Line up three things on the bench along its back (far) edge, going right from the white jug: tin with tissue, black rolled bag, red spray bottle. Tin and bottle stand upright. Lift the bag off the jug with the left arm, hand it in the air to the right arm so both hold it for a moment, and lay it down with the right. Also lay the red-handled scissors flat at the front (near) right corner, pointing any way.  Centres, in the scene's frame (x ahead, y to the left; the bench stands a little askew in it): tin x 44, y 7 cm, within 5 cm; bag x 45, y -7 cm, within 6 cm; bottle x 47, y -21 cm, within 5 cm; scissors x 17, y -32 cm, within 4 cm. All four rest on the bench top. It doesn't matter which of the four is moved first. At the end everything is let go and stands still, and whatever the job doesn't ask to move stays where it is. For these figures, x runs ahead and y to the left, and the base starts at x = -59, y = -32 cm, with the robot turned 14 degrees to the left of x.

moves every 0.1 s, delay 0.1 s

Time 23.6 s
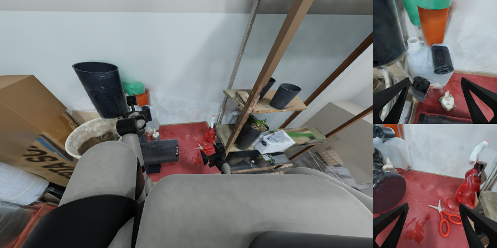C546 R532638333458521588590500543089e588599218 L432603368479549585597500524090e464609256

B519500497
B519500497
B519500497
B519501497
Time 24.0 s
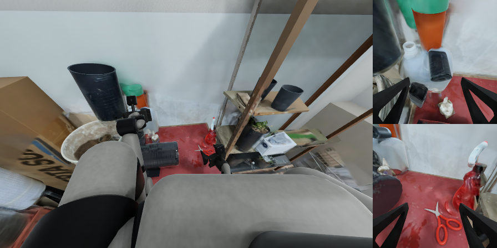C546 R532638333458521588590500543089e588599218 L432603368479549585597500524090e464609256

B519501497
B519501497
B515500498
B510499499
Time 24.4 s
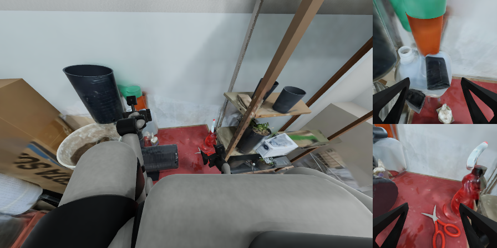C546 R532638333458521588590500543089e588599218 L432603368479549585597500524090e464609256

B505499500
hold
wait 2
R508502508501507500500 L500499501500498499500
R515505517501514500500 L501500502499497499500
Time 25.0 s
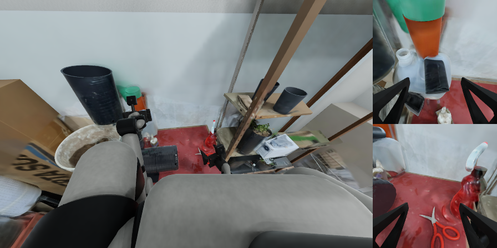C546 R533638333459521589591500542089e587599218 L432602368479549585597500524090e464609257

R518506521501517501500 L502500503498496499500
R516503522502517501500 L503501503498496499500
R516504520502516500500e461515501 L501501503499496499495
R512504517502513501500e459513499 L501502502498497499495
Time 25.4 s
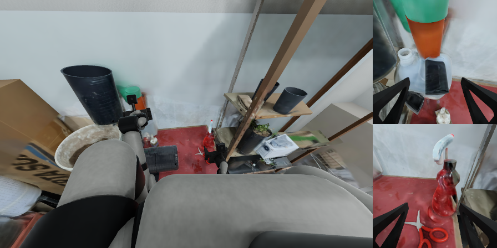C546 R540642342482519597598499518089e577605219 L432602369475550583596500530087e466609259

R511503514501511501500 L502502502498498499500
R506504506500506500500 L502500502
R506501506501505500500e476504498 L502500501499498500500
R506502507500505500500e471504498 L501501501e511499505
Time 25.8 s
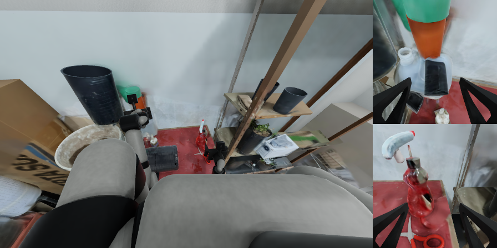C546 R543643345492518598600500508089e568608220 L432602369473551582595500531084e467608261

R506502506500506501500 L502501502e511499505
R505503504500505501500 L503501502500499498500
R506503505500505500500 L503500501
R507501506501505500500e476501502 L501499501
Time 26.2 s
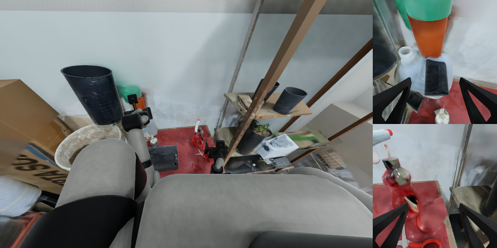C546 R545645347500519598600501500089e559609220 L432603370472552581594499533084e470608262

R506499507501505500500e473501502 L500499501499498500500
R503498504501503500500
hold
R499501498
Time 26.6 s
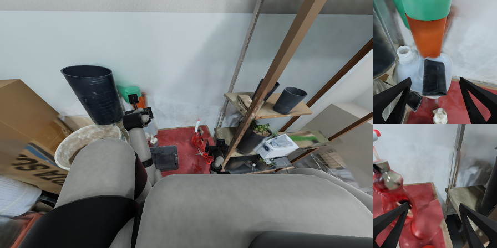C546 R547644350504517598600500496089e553610221 L432603370471552580594499534084e471608263

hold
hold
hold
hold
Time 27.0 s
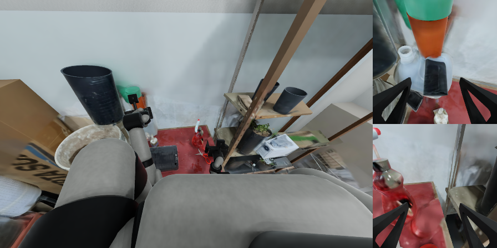C546 R547644349504517598600500496089e554610221 L432603370471552580594499534084e471608263

hold
R495499502500492500500
R489500505500484500500
R490499506500481500500
R489495509501481500500
R489496508500481500500
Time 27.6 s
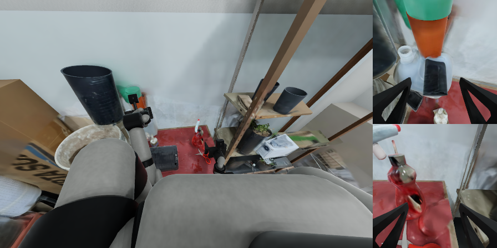C546 R542645350479517596598501521089e561610222 L432603370471553580594499534084e471608263

R489497507500481500500
R490497507500481499500
R489498507500481499500
R491497507501483500500
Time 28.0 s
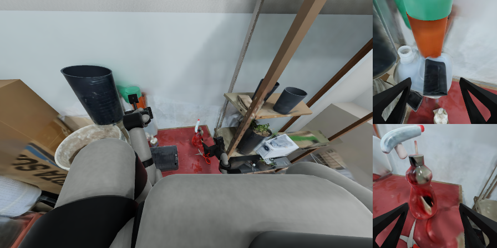C546 R537646352456518588590501544089e569609226 L432603370471552580594499534084e471608263

R493496507501486500500
R494496506500488500500e517496517
R497496505501493500500e512496511
R497496505501493500500
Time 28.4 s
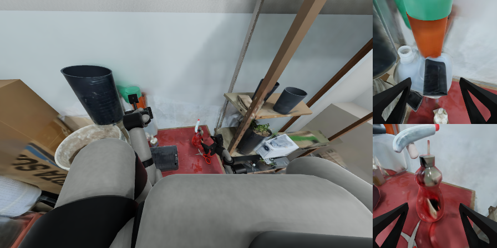C546 R534645354440518578579500561089e576608233 L432603370471553580594499534084e471608263

R493497503500491500500
R493497504500489500500
R493494505501491501500
R496495503501496501500
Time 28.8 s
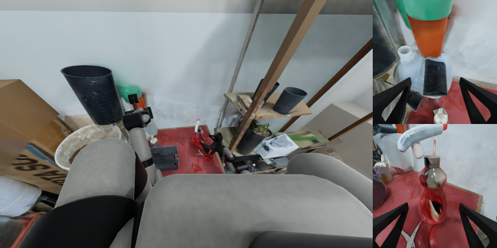C546 R532646355432518571572500570089e578608237 L432603370471553580594499534084e471608263

R497496501
R498498500
R499498500
R498498500
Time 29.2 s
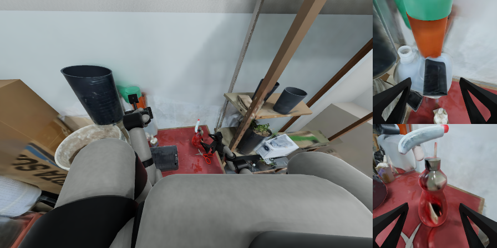C546 R532645355430517569570500571089e579607238 L432603370471553580594499534084e471608263

R498498500
hold
R501498501
R501498501
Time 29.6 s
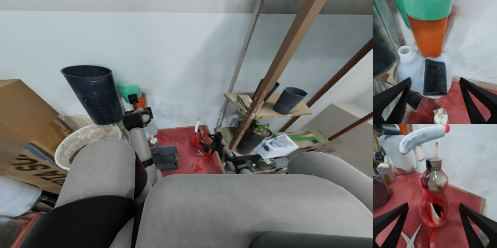C546 R531645355430517569570501571089e578608240 L432603370471553580594499534084e471608263

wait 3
R489501511 L500511501
R478503521500500499500 L499522503
R477499521 L499522502
R482496521 L499521500
R484501519 L499516502
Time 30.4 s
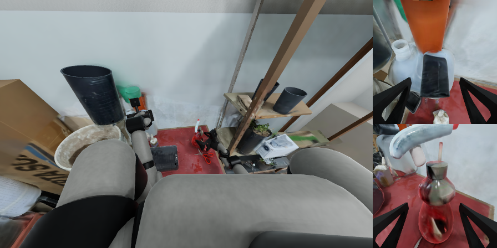C546 R524646361429517568569500572089e575608245 L432610371471553580594499535084e472609261

R487501514 L500514501
R492498507500500500494 L500507500500500500494
R499499503500501499494 L500501500501501500494
R500501501499501499488 L500499500501501500488
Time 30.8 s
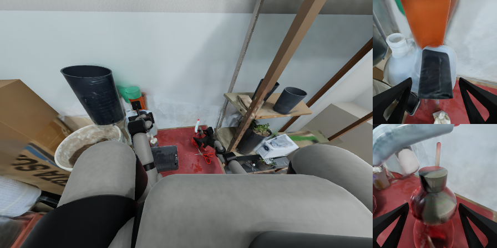C546 R520646366429517569570500572083e572609250 L432614372471553580594499535078e472609260

R500501500499500499488 L500500500500500500488e505499500
R500501500499500500488 L500499500500500500488e505499500
R499500500500500500488 L501499500500500500488
R500499500500500500488 L501499500500501500488
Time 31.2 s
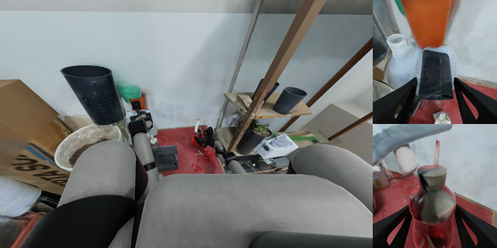C546 R521646366429517569570500572064e572609250 L431614372471552580594500535059e473609260

R500500500500500500488 L500500499500500500488
R500499500500500500488 L500500500500500500488
R500499500500500500488 L500500500500500500488
R500499500500500500488 L500498500500500500488
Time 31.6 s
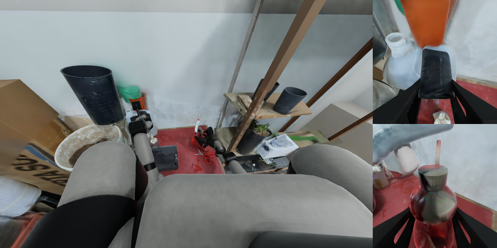C546 R520646366429517569570500572058e572609250 L432614372471553580594499534039e473609260

R500500500500500500494 L500498500500500500488
R500499500500500500494 L500499500500500500488
R500499500500500500494 L500499500500500500488
R500500500500500500504 L500499500500500500494
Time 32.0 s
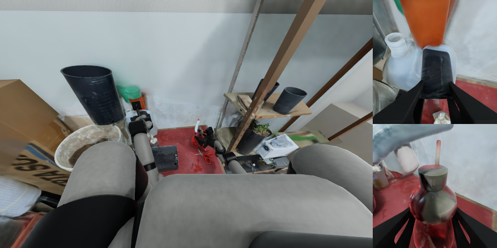C546 R520646366429517569570500572057e572609250 L432614372471553580594499534034e473609260

L500499500500500500494
R500487500 L503482497500500500494
R500475500 L505466494500500500504
R500476500 L503471497
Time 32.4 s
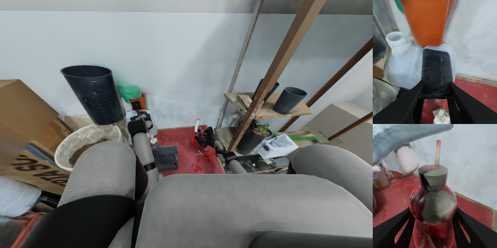C546 R521646365430519568570501572057e572609249 L433612370472554579594499534034e473609260

R499485501 L500484501
R499494501 L499497500
R499494501
R499494501
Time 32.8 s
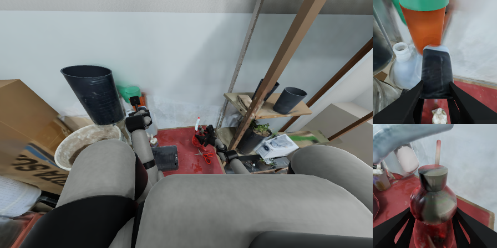C546 R521642365429519568570500572057e574608248 L433606370472553580594499534034e473609262

R498494501
R498494501
R499494501
R500495501
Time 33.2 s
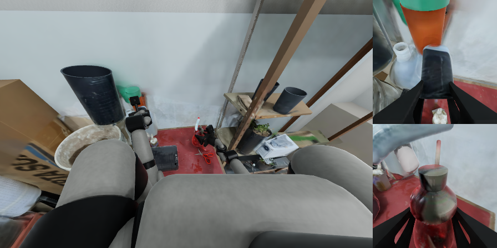C546 R520642365429519568570500572057e574608248 L433606370472553580594499534034e473609262

R500497501
R500498500
R500498500
R500498500
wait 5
R505499515500506500500
R511500529500513500500
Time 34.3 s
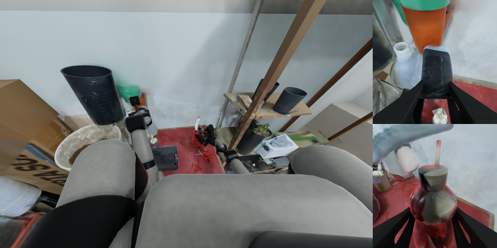C546 R521641367431518570572501570057e573608249 L433606370471553580594499534034e473609262

R509500526500511499500
R509499527500510499500
R514503533499513499500
R511502527499511499500
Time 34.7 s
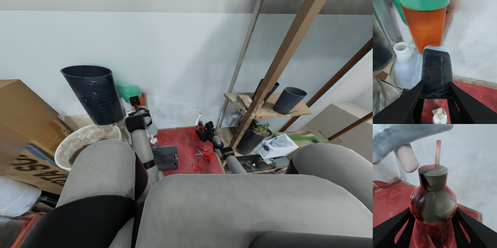C546 R525642378444518581582500557057e567609254 L433606370471553580594499534034e473609262

R508499525500509500500
R509500526500510500500
R511501525500510499500
R506497517500506500500
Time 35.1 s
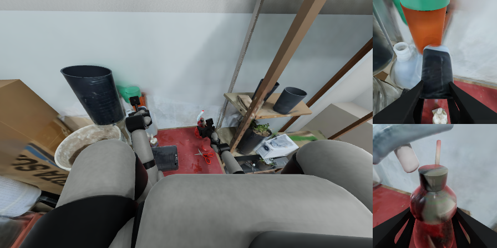C546 R528643387456519588589501545057e562608261 L433606370471553580594499534034e473609262

R503499514500505500500
R505504513500505499500
R505505511500504499500
R504503509500503499500
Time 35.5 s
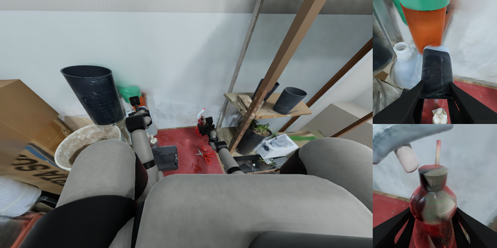C546 R529644391460518590592501540057e559607265 L433606370471553580594499534034e473609262

R503500509501503499500
R502502506
R501505503
R501508502
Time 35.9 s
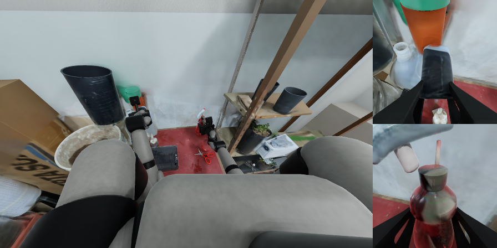C546 R530646393463518591593500537057e558606267 L433606370471553580594499534034e473609262

R501505502
R501502502499500500533
R501502500499500500533
R501503500499500499522
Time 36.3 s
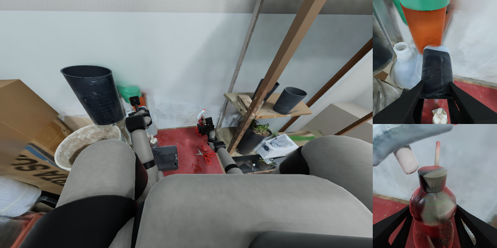C546 R530646394463517592593500537076e557606268 L433606370471553580594499534034e473609262

R501505499498500499505
R501505498
R501504499
R501504499
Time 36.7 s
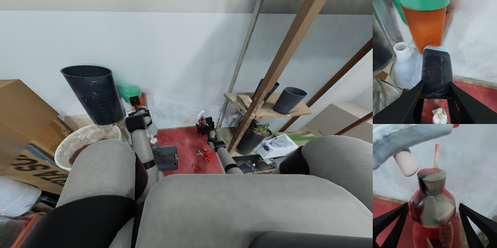C546 R530646394464517592593500537088e557606269 L433606370471553580594499534034e473609262

R500503499
R499501499
R499501499
hold
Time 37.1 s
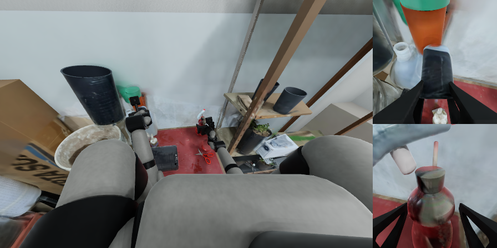C546 R531646394464518591593500537088e558606268 L433606370471553580594499534034e472609262

hold
R505496486 L506496499500506500500
R511492472 L511493498500512500500
R512496468 L511491498501514501500
R509502465 L508492497501513501500
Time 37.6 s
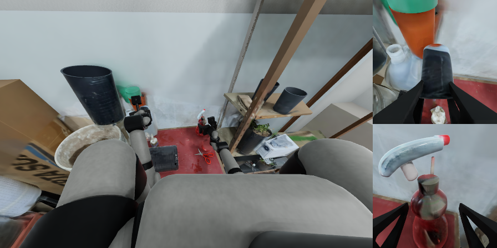C546 R535642388464516592593499536088e561609260 L437604370482552583598499522034e468609260

R508496464498498500500 L510492497500514500500
R507491469 L509492497500513500500
R498488473496494498500 L509491497500514501500
R489482474493491496500 L512489497500516501500
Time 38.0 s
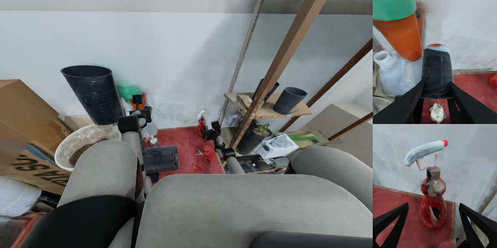C546 R537640377462519591592499539088e566610248 L441602369496553585600499505034e460608257

R488481481495492497500 L509491498500512501500
R485480484495491497500 L509491497500513501500e471490492
R482480483492488496500 L513490496501517500500e466487491
R484480487496491498500 L507490498501512502500
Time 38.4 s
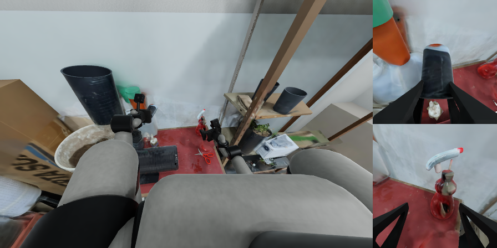C546 R531632368451531581585499552088e573609244 L447599368516553583598499482034e449605254

R485479489496491497500 L507493497501512501500
R481478485494488496500 L513493494501517500500
R484479490497490498500 L507494495501512501500
R486478492498490497500 L508497493500513501500
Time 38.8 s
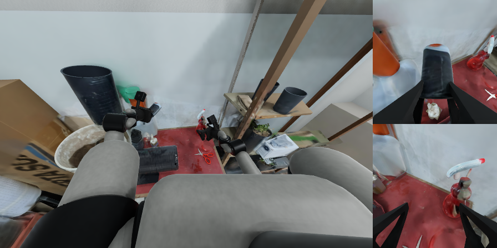C546 R525623364442537573578498563088e579606246 L451597366530552580594500465034e440601251

R481481486495487496500 L512496491500518500500e472482490
R476475485496484497500 L511496489500520501500e469479489
R479472491498484497500e525480527 L511499488500520501500
R481477491498483496500e525478528 L513498487500520501500
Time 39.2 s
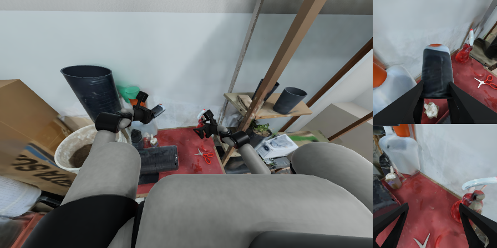C546 R517616359431544558564500577088e586602253 L457596362550552569581500441034e431595248

R481478491499483496500 L512498487500520501500
R482479492500484497496 L512497488500520501500
R480479490499483498500 L511497488500520500500
R482480491499483497495e514475529 L512497488500520500500e481478501
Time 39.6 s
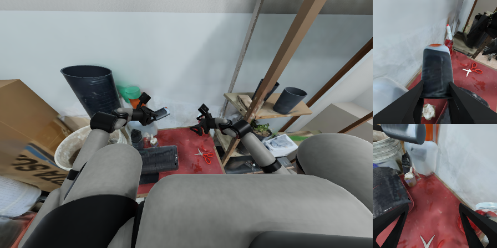C546 R509607355421548539543499590085e592595263 L463596357568552552561500421034e424589246

R483481493499484496500e513473530 L512497488500520501500e482477503
R483481493499484496500 L513497487500521501500
R482479492500484497500 L514496487500521500500
R489487495500490499500 L507495493500512501500
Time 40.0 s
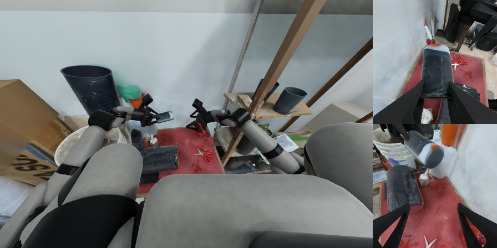C546 R502601352417553519522499598083e595587273 L468596352579552531537500407034e419583248

R490488496500491499500 L506495494500510501500
R489489495499490499500 L508496493501513500500
R487486495500490499500 L508496493501513500500
R492488498501494500500e501485513 L503496496501507501500
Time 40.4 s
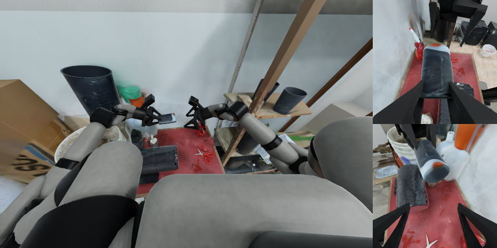C546 R498597350417554509510499600083e595582279 L471596349584552519522500402034e417580250

R493492497500495499494e502486511 L503496497501506501500
R494494497499495499494 L503497496500507501500e494488506
R495493498500495499500 L503497497500507501500e494487506
R494494497500495499500 L502496497501507501500
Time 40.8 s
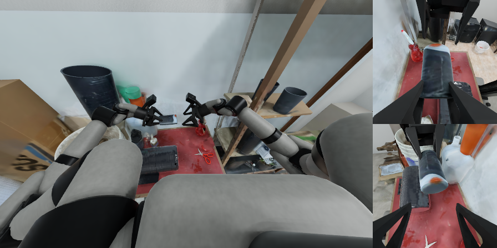C546 R496594349417556503503500600078e595578283 L472596348584553513515500401034e416577252

R493493497500494500500 L504496496501507500500
R493492497500495500500 L503497496500506500500
R494494498500496500500 L502497497500506500500
R496497498 L501496499501504501500e496490504
